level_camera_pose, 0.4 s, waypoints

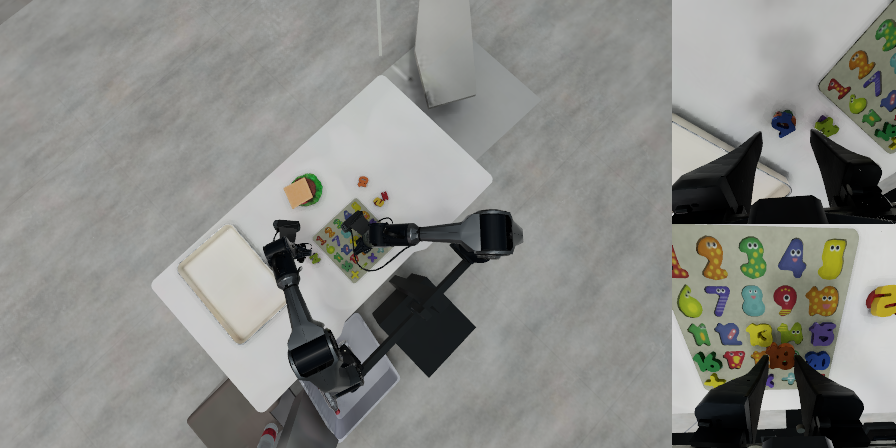R 111 896 52, -1 100 -1, 76 1 65, 29. L -150 875 11, -1 100 1, 100 1 -8, 59. Camera 943, 0 99 12, 100 0 0
R528724263499600499576501565029 L463719253499600501600501492059

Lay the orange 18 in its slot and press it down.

R526725256500600499571501571025 L463720253500600500600500492060
